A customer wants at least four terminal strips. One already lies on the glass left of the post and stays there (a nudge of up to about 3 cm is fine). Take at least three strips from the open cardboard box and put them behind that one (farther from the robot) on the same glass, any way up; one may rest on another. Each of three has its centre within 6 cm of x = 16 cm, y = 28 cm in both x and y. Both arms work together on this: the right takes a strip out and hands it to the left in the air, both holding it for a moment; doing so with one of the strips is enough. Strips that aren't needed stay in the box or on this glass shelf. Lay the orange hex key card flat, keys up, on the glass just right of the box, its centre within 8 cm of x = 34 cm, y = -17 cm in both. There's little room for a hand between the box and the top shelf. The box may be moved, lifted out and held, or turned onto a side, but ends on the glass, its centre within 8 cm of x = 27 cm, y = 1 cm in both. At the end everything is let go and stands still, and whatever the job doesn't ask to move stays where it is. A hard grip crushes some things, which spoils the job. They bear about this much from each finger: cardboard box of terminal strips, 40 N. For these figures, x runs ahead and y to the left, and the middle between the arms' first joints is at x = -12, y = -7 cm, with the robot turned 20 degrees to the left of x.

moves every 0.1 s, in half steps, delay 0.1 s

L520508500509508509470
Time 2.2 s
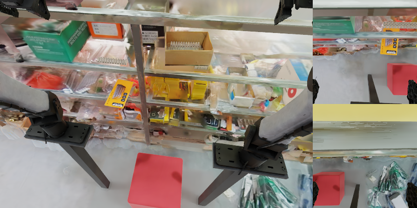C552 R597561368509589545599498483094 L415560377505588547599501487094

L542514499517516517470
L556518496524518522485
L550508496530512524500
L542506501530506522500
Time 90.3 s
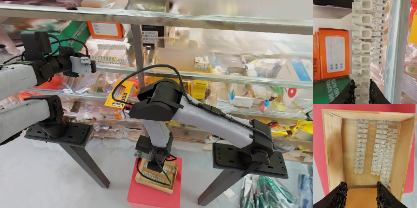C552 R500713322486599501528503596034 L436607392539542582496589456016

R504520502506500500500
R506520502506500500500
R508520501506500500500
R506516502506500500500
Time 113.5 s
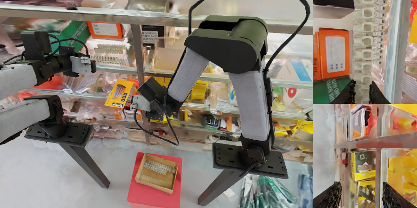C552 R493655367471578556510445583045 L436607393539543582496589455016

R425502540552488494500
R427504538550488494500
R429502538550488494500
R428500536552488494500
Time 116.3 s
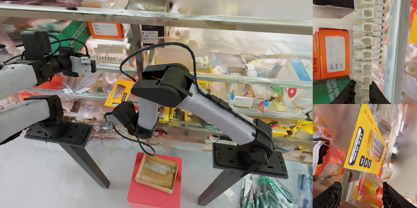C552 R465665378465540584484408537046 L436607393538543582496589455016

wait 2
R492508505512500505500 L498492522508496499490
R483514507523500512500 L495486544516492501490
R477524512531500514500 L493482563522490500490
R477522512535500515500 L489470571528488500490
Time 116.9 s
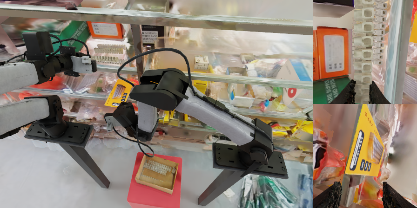C552 R463670379463533587486406530045 L435609396537543582497589455016

R472508524531498514500 L491466573530488500490
R471496536525498512500 L493464573530488500490
R473486546519500511500 L495470573528488500490
R476488552515500509500 L496472575528486500490
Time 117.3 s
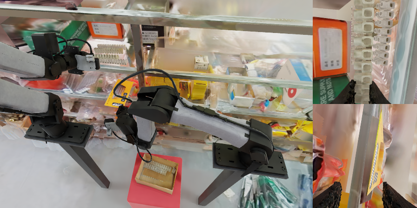C552 R458674381461519590491402517045 L434614404534541585499590456016

R491492543508502505500 L498476574522488500490
R502500528 L497476572518490501490
R505500514 L499472568516492501490
R501500508 L500468554516494501490
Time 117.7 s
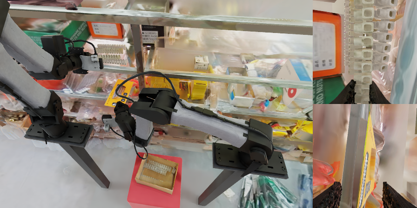C552 R457673386462515591493401513045 L434618412531541586501590456016

R501500508 L503478542510496501490
R501500508 L505486534506496502490
R501500508 L505490534
R500500506 L504492530504498500490
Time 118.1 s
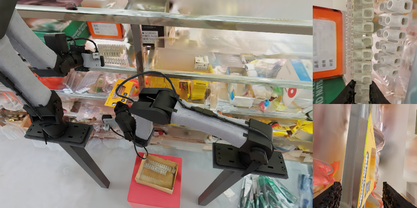C552 R457673386462515591493401513046 L434619415530542586501590456016

L504492530504498500490
L504496528500498500490
L506498526
L506498522
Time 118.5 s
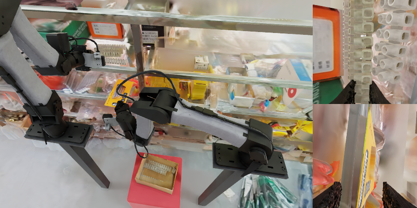C552 R457673387462515591493401513046 L434621417530543585501589455016

L505496518
L505494516
L505494514
L505494514
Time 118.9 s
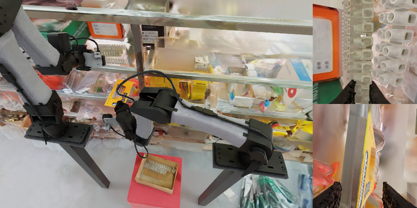C552 R457673387461515591493401513046 L434621417530543585501589455016

L503494512
L501492510
L500494506
L500496504
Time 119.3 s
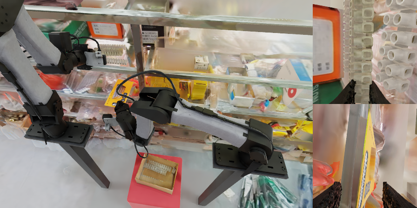C552 R457673387461515591493401513046 L434620419529542586501590455016

hold
hold
hold
R500500500500500500460 L488496499500502500514
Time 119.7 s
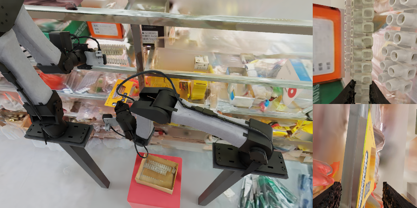C552 R457673387461515591493401513046 L434620419529542586501590456016

R500500500500500500460 L474494496500502500511
R500496500500500500477 L474494474502504500508
R504504500498500494495 L478498448
R504492480491500489500 L496498420498510502500
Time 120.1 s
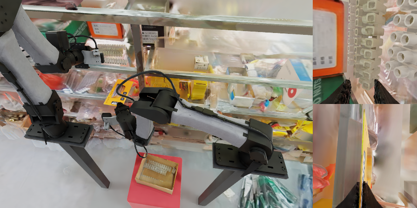C552 R456669387461509591500400510003 L430619418528541587503590457027

R503484458483502481500 L507498403494512502500
R505488462482502479500 L510506425492512503500
R504486444483504483500 L509516439488510503500
R506484425485504487499 L508530445480510502500
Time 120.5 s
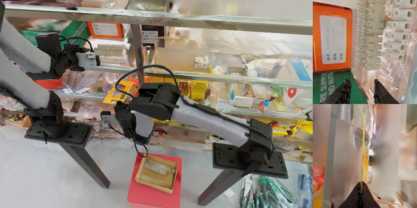C552 R457665384461513591497401513002 L431613410530537588502592461027

R509476407485504489499 L508530441478510502500
R508472399487502493499 L508524443480512502500
R510470399490502497499 L508530443478512502500
R513466405494502502499 L508534443476512502500
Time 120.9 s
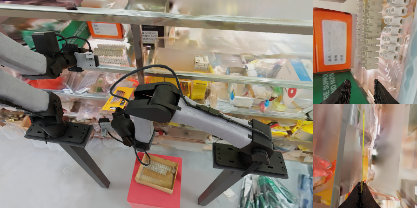C552 R458663370461519590492402518002 L432612405532540586501591458027

R511468435496504502499 L508534453480510502500
R515460439498504504499 L509528455480512502500
R519452434498504506499 L509526455480512502500
R526446420500504506499 L508516453482512501500
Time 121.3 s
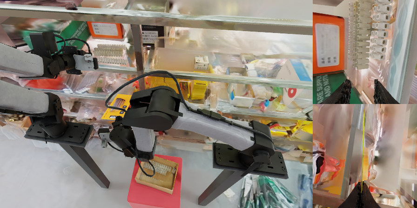C552 R461663359459522589490402519002 L433614401534546582500587451027

R515446439501506510499 L507510463488510503500
R527430454503508512499 L507508463488512501500
R542412469505512514499 L507508461486512501500
R554396470507514514499 L509502459486512501500
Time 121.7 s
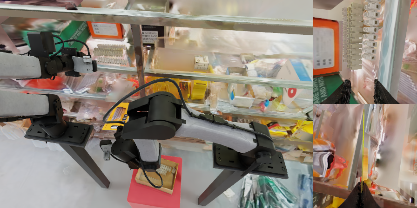C552 R466662348457525587485403520002 L433613397536549580498586448027

R556386472509516513499 L511492461488514501500
R556382474509514513499 L509488461490514501500
R557386482509516511499 L509488463492512503500
R555382490509518509499 L508498469492510501500
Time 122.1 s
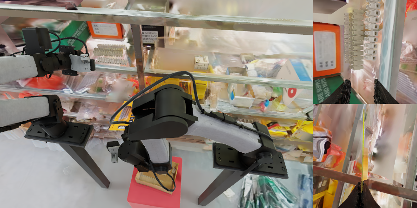C552 R475651343459524588483403518002 L434608394537549579496585448027

R551380490509518507499 L508508473492510501500
R549386490508516503499 L506514479492508501500
R549388490508516501499 L505510484494508500500
R556392492508516499499 L505506486496508500500
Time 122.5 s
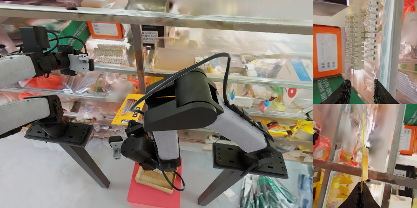C552 R479638341460522589485403517002 L434608393538550578495585447027

R560394491508516497499 L505506486496508500500
R568396493508516499499 L505504488496506500500
R574402494510516499499 L503502492
R582406496510518497499 L502500496
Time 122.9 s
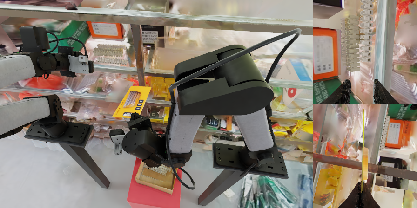C552 R484623339461521590486402517002 L435610391540553575494583445027

R568432499510516497499
R574434498510516497499
R584438500510516497499
R596426499510516499499
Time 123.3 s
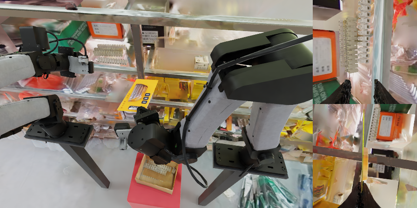C552 R491615338463520591485402516002 L435610391541553574493583445027

R576436500510514501499
R581444512510518503499
R592456523510520503499
R600454528508522503499
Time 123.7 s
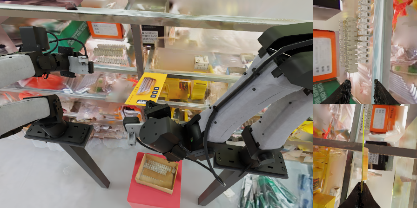C552 R499607338464518592489402515002 L435610391541553574493583445027

R594456549509530509499
R586466570507538512499
R584482580507542508499
R584486576507540508499
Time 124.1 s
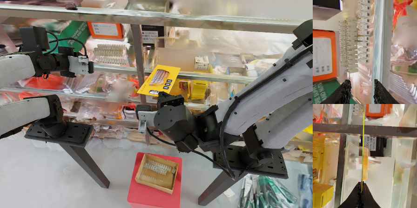C552 R509603347476517596495401516002 L435610391541553574493583445027

R580486570507538508499
R579490568505536508499
R560490546504526506499
R561496539504524502499
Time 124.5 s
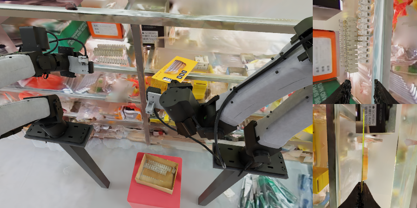C552 R519602359494515599501401515002 L435610391541553574493583445027

R567500541504526500499
R580504552502530500499
R567500537502524500499
R565498531504522502499
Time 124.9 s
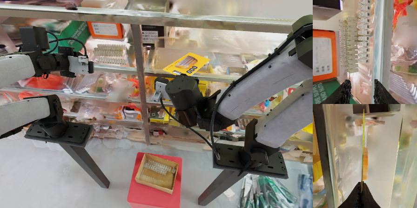C552 R529603367508515599502401515002 L435610391541553574493583445027

R571498531504524502499
R585500540504530502499
R570498527504524500499
R568496521504524502499
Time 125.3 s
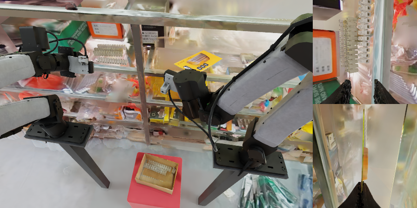C552 R539604373520515597504401514002 L435610391541553574493583445027

R574496520504524502499
R592498525504530502499
R575500514504524500499
R567508511504522502499
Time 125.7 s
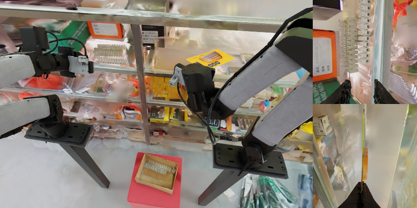C552 R550605378533515593506401513002 L435610391541553574493583445027

R567516513506522502499
R561514513506520504499
R561516509506520504499
R547508506510514505499
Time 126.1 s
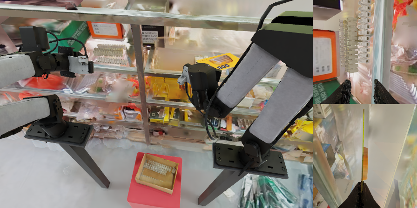C552 R558610381542515590506401514002 L435610391541553574493583445027

R540508503508512505499
R538508497506512504499
R532502496506510504499
R530504494506510502499
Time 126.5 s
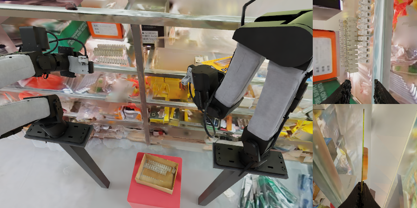C552 R563615382546516587507401514002 L435610391541553574493583445027

R529504492504508500499
R527502490504508500499
R525498490504508500499
R525500490504508500499
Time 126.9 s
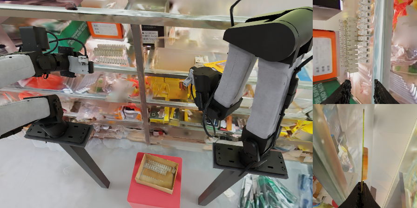C552 R564617382548516586506401515002 L435610391541553574493583445027

R525500490502508500499
R523496490504506500499
R521496488502506500499
R519494489502506500499
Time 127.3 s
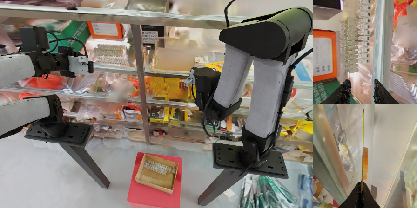C552 R565618383549515586507401514002 L435610391541553575493583445027

R517494487
R517494487
R517494487
R517494489
R515494491
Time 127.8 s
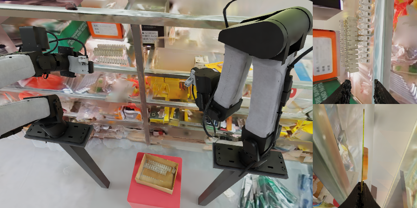C552 R566618382549515586507401514002 L435610391541553575493583445027

R514494493
R510494495
R504494498
R500494500
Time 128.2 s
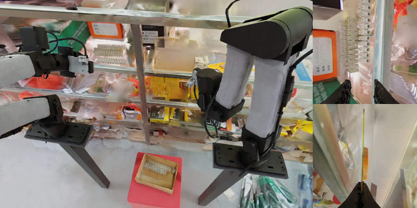C552 R568618381550515585506401514002 L435610391541553575493583445027

R498496500
R496496502
R496498502
R496498502
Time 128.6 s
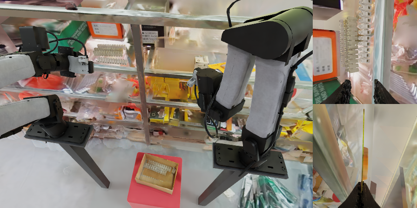C552 R568617381551515584506401514002 L435610391541553575493583445027

R496498502
R496498502
R496498502
R496498502
R498498502
R498498502
R498498502
R498498502
hold
R498510502498500502534 L523508480494506500509
R498522500494500502534 L545518462488512503509
R498532498492500503521 L560528445482514503505
R499550490482498501500 L569540435474514502500
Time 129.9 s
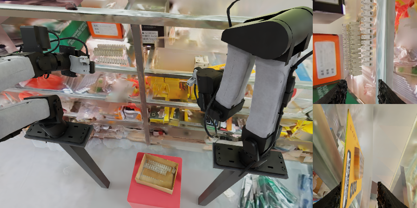C552 R568617381551515584510401511035 L440608389544551573488585448035

R503566484474498500500 L565550433468510504500
R503568482472498496500 L548550442470504504500
R498558478472496496500 L546548448472502504500
R494548474472494496500 L551536454480502502500
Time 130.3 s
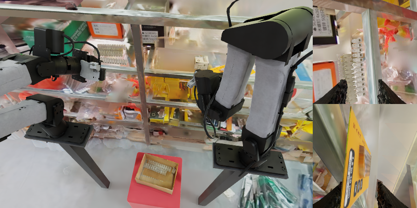C552 R569622380553520582512402516035 L452609381551556565483581444035

R492540475474492496500 L549532460484504499500
R490532473474492498500 L549534460482502497500
R492532471474492498500 L551540462482498497500
R492532471474490498500 L557544460482500497500
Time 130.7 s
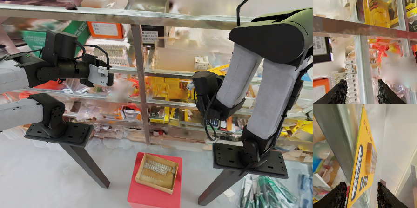C552 R568622377552525582514403520035 L463611374557558558480578441035

R494534470472490496500 L557550458480500496500
R494538468472490496500 L551554462479496494500
R493538466472490496500 L555558458477496494500
R494536470474490496500 L538544469484494495500
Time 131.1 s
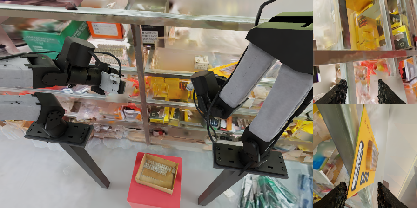C552 R567622375550528582516404524035 L474616366561563548477572434035

R496536470474492496500 L536544469484494495500
R496534470472492496500 L535550465482494495500
R494534468472490496500 L547562452478498496500
R494530474474490496500 L531556462482496497500
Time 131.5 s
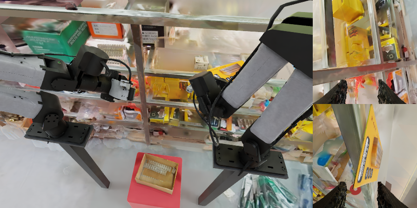C552 R567622373548533581517405528035 L482622360563566541477566428035

R494532472474490498500 L527556462482494497500
R494530470472492498500 L531552458482496495500
R492528471472490500500 L538560449478498498500
R498526470470492500500 L538564447476498500500
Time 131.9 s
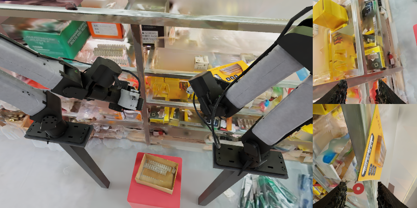C552 R566622371546537581519407532035 L487632353561572533475557422035

R504528468466492501500 L540560447476498498500
R505526465466492501500 L548548450477498494500
R514524467464494503500 L552548450477498494500
R523522466462498505500 L554550448477498494500
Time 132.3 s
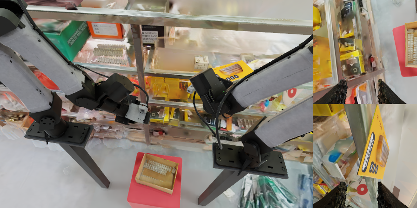C552 R565621368542544580522410538035 L492642346559577524473547416035

R528522468460500505500 L550556444475498494500
R531520466458500507500 L542562443476498496500
R531520464457498509500 L535566439474500496500
R531518462457498511500 L531568437474502496500
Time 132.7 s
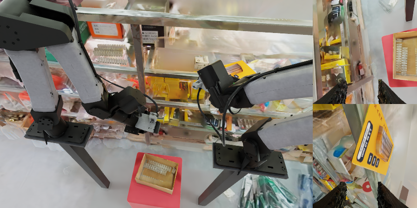C552 R570618367541553574531415543035 L499652339559579517474538411035

R529512462457498513500 L525572438474502496500
R529510462455496513500 L517574439474502496500
R529506464455496515500 L511574439476504498500
R531502464457496517500 L501576440476504498500
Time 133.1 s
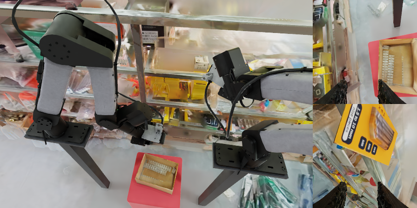C552 R577614366540562567542422547035 L503664332559580509475529408035

R529500462457496521500 L495580440478504498500
R527498462458496523500 L490582443478504500500
R523500460458494525500 L480582445480504502500
R521502460456494527500 L474580450480504502500
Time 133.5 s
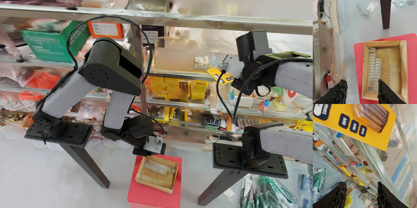C552 R585608364538571559554431549035 L504677326559581502474521406035

R517504457456492529500 L468582450482502501500
R517502463460494529500 L458584453482504505500
R518502469462494529500 L452584453485504507500
R518500473464496529500 L449582458485504509500
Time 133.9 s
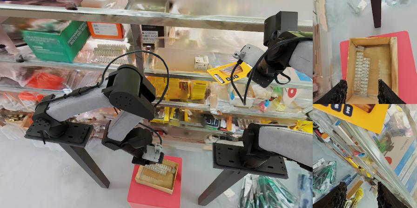C552 R595602362536580549563441550035 L501690321558581497474515405035

R504506476470494524500 L451564464487504509500
R486516477476488522500 L447566464487504509500
R472528476477486518500 L447570464487504509500
R472528478479486518500 L439582461487504511500
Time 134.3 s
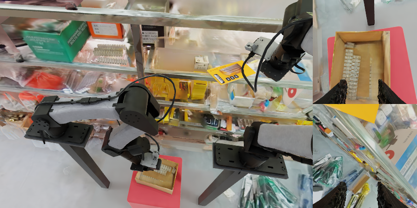C552 R599599362533584544567447551035 L499700317559581493474511404035

R475526482481488515500 L439568467489504513500
R475522484483488513500 L442558470491504513500
R477522484485490513500 L450548476491504511500
R479518486487492511500 L448548476491504511500
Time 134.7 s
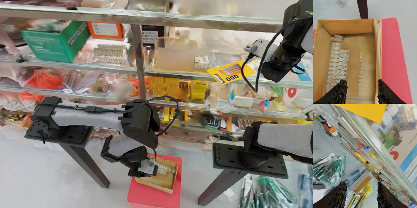C552 R597601361529586542567450555035 L496709314558581490474507404035

R485514487491494509500 L442546478493506513500
R491508491494496506500 L442542480493506513500
R496504494 L446536482495506512500
L449532484495506512500
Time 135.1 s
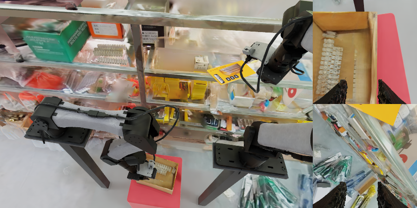C552 R595603359524589539567456559035 L495714312557581488474505404035

L448530482495506512500
L447532484495506512500
L445534484495506514500
L445528486497506514500
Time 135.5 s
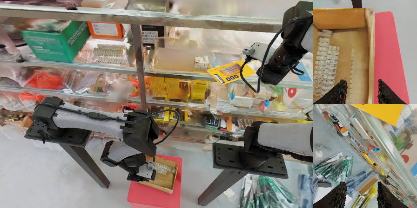C552 R595603359524589539567456559035 L494717311557581487473504404035

L447522488497506512500
L449518490497506512500
L449518492497504512500
L449518492497504512500
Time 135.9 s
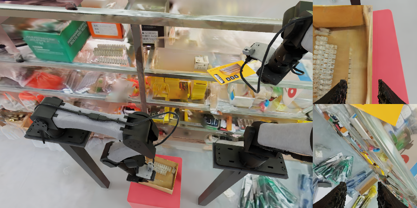C552 R595603359524589539567456559035 L494717311557581487473503404035

L451518492497504512500
L455516493499504512500
L468508496499504510500
L480502498500502506500
